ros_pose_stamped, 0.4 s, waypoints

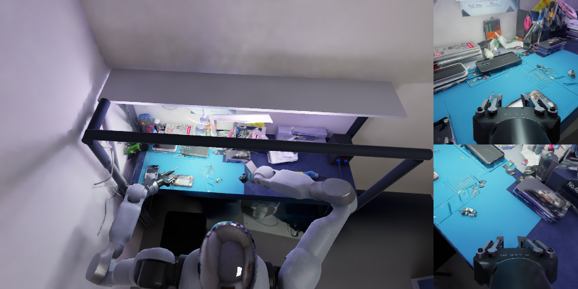R 575 -80 53, 43 30 -85, 68 -73 8, 29. L 562 304 60, 71 -48 -52, -57 -82 -1, 39. Camera -100 19 1361, 56 4 -83, 7 -100 0
right_pose: {position: {x: 0.5752, y: -0.0805, z: 0.0527}, orientation: {x: -0.892, y: -0.361, z: -0.264, w: 0.063}}
right_gripper: {position: 0.0287}
left_pose: {position: {x: 0.5618, y: 0.3039, z: 0.0600}, orientation: {x: 0.830, y: -0.264, z: 0.470, w: 0.141}}
left_gripper: {position: 0.0393}

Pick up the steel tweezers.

right_pose: {position: {x: 0.5781, y: -0.1659, z: 0.0637}, orientation: {x: -0.851, y: -0.446, z: -0.271, w: 0.066}}
right_gripper: {position: 0.0364}
left_pose: {position: {x: 0.6138, y: 0.3412, z: 0.0251}, orientation: {x: 0.835, y: -0.310, z: 0.425, w: 0.161}}
left_gripper: {position: 0.0218}
